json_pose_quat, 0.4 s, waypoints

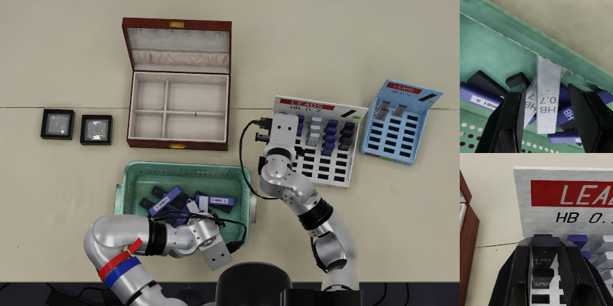R 431 -65 133, 88 -11 -46, -12 -99 1, 19. L 220 98 36, 19 4 -98, -48 88 -6, 34. Camera 1 35 1367, 28 1 -96, 3 -100 0
{"right": {"position": [0.431, -0.065, 0.133], "rotation": [0.033, 0.853, -0.047, 0.519], "gripper": 0.019}, "left": {"position": [0.220, 0.098, 0.036], "rotation": [0.097, -0.247, 0.964, -0.006], "gripper": 0.034}}

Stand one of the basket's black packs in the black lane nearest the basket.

{"right": {"position": [0.431, -0.066, 0.122], "rotation": [0.035, 0.853, -0.046, 0.519], "gripper": 0.006}, "left": {"position": [0.220, 0.099, 0.032], "rotation": [0.097, -0.246, 0.964, -0.007]}}
